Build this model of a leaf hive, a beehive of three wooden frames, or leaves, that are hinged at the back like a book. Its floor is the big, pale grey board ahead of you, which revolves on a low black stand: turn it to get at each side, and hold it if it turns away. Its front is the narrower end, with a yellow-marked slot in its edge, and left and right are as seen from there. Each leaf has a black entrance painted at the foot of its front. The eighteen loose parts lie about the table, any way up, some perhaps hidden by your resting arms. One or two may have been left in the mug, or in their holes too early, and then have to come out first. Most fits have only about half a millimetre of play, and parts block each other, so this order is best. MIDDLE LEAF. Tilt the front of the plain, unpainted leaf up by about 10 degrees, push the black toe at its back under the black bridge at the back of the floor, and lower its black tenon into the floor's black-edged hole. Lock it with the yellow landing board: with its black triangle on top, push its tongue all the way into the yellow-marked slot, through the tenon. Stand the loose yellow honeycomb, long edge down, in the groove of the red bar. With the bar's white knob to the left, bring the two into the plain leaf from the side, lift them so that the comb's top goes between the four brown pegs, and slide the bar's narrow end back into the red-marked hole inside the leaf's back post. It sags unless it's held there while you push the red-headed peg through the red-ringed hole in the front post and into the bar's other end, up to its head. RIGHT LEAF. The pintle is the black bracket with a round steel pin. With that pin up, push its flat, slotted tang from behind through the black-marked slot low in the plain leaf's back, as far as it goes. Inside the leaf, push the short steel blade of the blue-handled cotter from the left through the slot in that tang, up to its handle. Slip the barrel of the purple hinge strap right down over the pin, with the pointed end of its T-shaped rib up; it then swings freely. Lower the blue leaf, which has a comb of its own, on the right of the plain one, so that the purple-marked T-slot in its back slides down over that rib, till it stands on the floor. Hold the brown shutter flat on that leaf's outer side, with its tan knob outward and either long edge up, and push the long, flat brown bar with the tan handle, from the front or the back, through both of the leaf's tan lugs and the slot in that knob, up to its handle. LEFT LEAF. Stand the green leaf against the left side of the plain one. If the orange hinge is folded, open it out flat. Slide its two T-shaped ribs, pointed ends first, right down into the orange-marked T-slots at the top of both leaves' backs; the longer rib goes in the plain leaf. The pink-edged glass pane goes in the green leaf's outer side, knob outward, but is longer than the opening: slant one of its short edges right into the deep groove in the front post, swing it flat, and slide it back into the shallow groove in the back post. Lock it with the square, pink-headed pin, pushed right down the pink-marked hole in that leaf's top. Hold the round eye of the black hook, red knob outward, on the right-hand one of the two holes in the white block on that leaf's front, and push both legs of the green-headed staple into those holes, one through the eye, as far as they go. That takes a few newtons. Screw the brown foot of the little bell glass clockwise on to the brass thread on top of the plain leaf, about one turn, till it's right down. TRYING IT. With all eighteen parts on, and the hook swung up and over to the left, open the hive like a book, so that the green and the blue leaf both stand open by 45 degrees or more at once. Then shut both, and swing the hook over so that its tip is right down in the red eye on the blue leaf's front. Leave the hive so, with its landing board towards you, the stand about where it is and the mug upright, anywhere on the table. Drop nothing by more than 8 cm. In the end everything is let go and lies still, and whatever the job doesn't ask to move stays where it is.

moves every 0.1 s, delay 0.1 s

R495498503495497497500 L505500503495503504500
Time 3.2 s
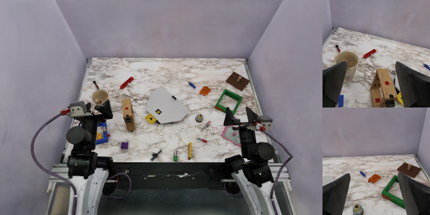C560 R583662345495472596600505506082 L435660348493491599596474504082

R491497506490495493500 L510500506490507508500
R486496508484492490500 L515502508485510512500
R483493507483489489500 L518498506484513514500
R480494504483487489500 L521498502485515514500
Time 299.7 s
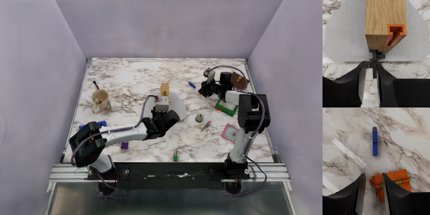C560 R562728415441550563573499569029 L502713360503552586600497498017

L496500486
L496499486
L496499485
L493498489
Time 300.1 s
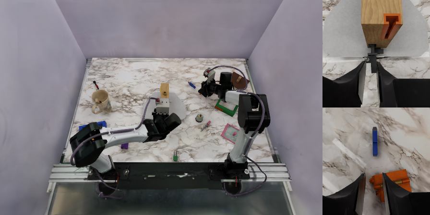C560 R562728415441550563573499569029 L504713356504552585600496497017

L489497491501497502500
L487496492501497502500
L487495490502497502500
L488494490502497502500
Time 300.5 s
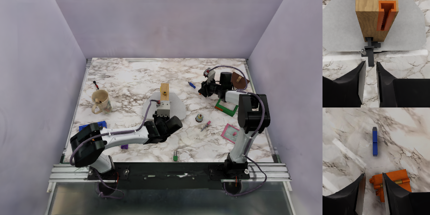C560 R562728415441550563573499569029 L504714353505553584600496497017

L487494493502497502500
L486496496502497503500
L486495499503497503500
L487495499503497503500
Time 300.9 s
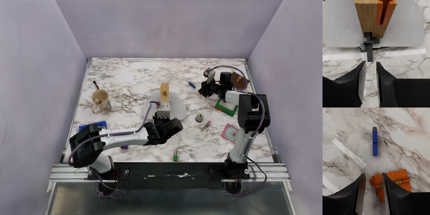C560 R562728415441550563573499569029 L505714352505554584600495497017

L487495500503497503500
L487495499503497503500
L488496500503498503500
L491499499502498503500
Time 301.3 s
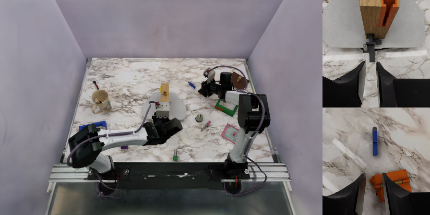C560 R562728415441550563573499569029 L503712352504552586600495499017

L493503499
L495506499
L497506499
L499505499
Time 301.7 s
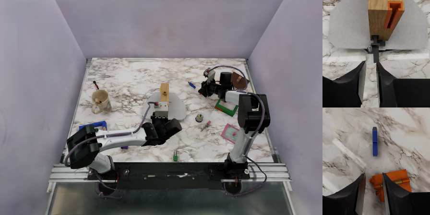C560 R562728415441550563573499569029 L501712352502551586600497500017

L500503500
L501502500
L501502500
L501502500
L501502500
L501502500
L501502500
L501502500
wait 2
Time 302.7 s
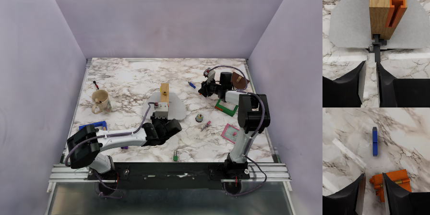C560 R562728415441550563573499569029 L501712352501551586600498500017

hold
hold
hold
L503506496496501500483
L506512491493501500483
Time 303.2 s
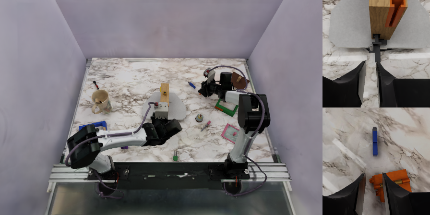C560 R562728415441550563573499569029 L501713352501551586600498500010

L508518487490501501490
L511520484487501501500
L512516486489501500500
L513512489491501498500
